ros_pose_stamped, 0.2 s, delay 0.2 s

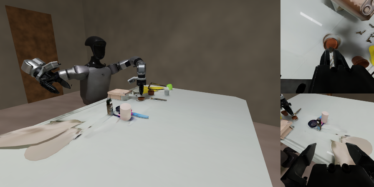R 170 -346 152, 71 39 -59, 47 -88 -2, 81. L 303 105 45, -2 1 -100, -53 85 2, 9. Camera 817 -668 317, -54 80 -28, 83 56 0
right_pose: {position: {x: 0.1697, y: -0.3456, z: 0.1516}, orientation: {x: -0.865, y: -0.213, z: -0.440, w: 0.118}}
right_gripper: {position: 0.0813}
left_pose: {position: {x: 0.3031, y: 0.1048, z: 0.0448}, orientation: {x: 0.275, y: -0.961, z: -0.007, w: 0.007}}
left_gripper: {position: 0.0088}

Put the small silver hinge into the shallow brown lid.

right_pose: {position: {x: 0.1697, y: -0.3454, z: 0.1518}, orientation: {x: -0.865, y: -0.213, z: -0.440, w: 0.118}}
left_pose: {position: {x: 0.2997, y: 0.1062, z: 0.0298}, orientation: {x: 0.273, y: -0.962, z: -0.007, w: 0.004}}
left_gripper: {position: 0.0000}
